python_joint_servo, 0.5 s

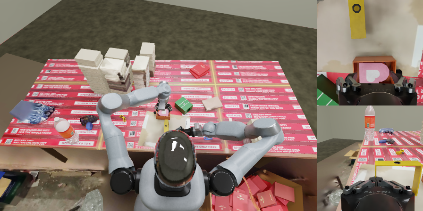R joints -139 -40 68 106 69 29 -25, 365 13 70, 3 94 -33, 100 -3 1, 3. L joints 129 72 -90 -81 1 -34 59, 549 40 75, 12 -1 -99, 9 100 0, 80. Camera -154 36 1192, 56 3 -83, 3 -100 -2
right.servo_j([-2.432, -0.693, 1.188, 1.856, 1.208, 0.503, -0.434])
right.gripper.move(0.003)
left.servo_j([2.259, 1.254, -1.562, -1.413, 0.024, -0.596, 1.028])
left.gripper.move(0.080)

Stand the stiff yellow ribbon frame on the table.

right.servo_j([-2.582, -0.715, 1.287, 1.817, 1.172, 0.559, -0.393])
right.gripper.move(0.000)
